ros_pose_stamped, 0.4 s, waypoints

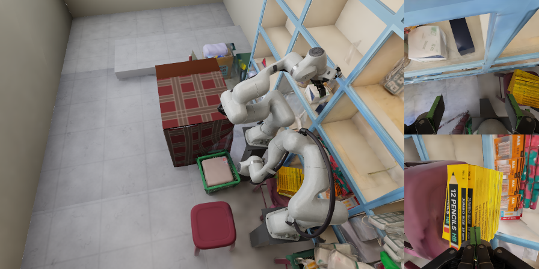R 51 53 -277, 88 -8 -48, 47 -5 88, 0. L 246 369 291, 48 4 -88, 0 -100 -4, 88. Camera -555 -489 1264, 5 53 -85, 100 -9 0
right_pose: {position: {x: 0.0513, y: 0.0534, z: -0.2771}, orientation: {x: 0.637, y: 0.576, z: 0.347, w: 0.376}}
right_gripper: {position: 0.0001}
left_pose: {position: {x: 0.2463, y: 0.3689, z: 0.2907}, orientation: {x: -0.969, y: 0.005, z: -0.248, w: 0.020}}
left_gripper: {position: 0.0876}

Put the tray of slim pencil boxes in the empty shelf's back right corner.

right_pose: {position: {x: 0.0502, y: 0.0519, z: -0.2792}, orientation: {x: 0.638, y: 0.578, z: 0.342, w: 0.378}}
right_gripper: {position: 0.0000}
